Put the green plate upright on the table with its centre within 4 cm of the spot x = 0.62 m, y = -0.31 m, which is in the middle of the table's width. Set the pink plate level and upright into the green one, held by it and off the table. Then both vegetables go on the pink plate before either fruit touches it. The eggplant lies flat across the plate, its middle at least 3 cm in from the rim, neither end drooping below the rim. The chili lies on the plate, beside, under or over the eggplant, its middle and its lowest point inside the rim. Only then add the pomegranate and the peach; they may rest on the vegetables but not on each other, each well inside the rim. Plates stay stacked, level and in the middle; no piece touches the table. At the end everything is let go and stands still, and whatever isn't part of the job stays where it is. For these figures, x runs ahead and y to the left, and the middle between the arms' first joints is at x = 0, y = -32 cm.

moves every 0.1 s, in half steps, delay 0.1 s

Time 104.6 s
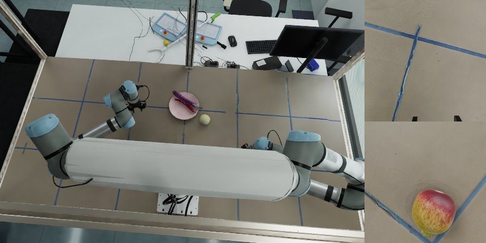C568 R610886344500600500556500417087 L420867417500600500598500518049

L323458415500544500500
L353464429500536500500
L380470442500530500500
L419478459500520500500
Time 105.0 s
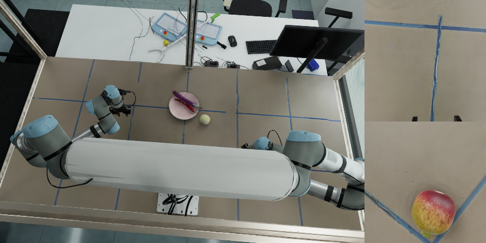C568 R610886344500600500556500417087 L399863407500600500600500500049

L451486476502514500500
L472492487502508500500
L487494493
L494496497
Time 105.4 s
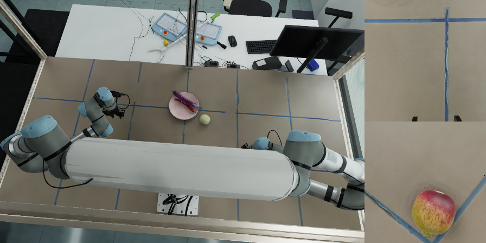C568 R610886344500600500556500417087 L392861403500600500600500493049

L496496498
hold
hold
hold
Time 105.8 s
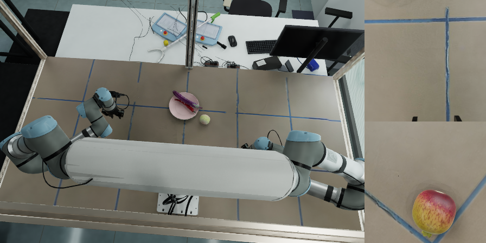C568 R610886344500600500556500417087 L391861402500600500600500492049

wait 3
R511510507500506500500
R522522514500510500500
R537544524500518500500
R548562532500522500500
R542572527500518500500
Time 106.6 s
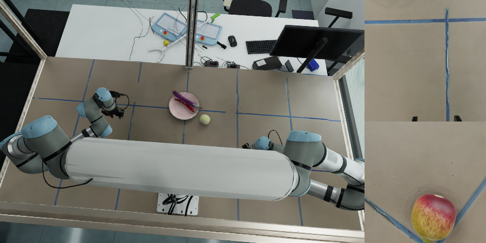C568 R612889345500600500553500415087 L391860402500600501600500492049

R531578520500514500500
R520574512500508500500
R511570507
R504554503
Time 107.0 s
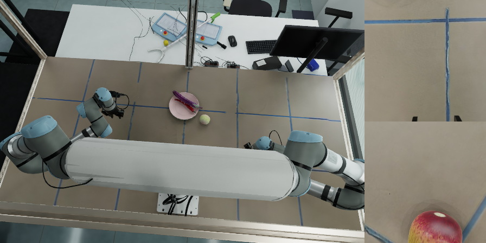C568 R616897348500600500547500412087 L391860403500600500600500493049

R502538502
R500522500500500500460
R500510500500500500460
R500504500500500500460
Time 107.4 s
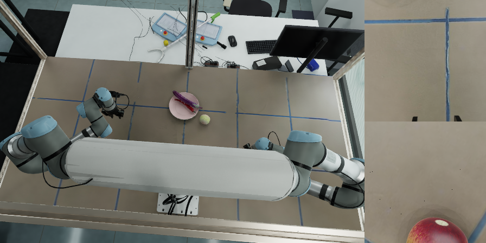C568 R616903348500600500547500412087 L391861402500600500600500493049

hold
R500500500500500500460
R500500500500500500460
R500498500500500500460
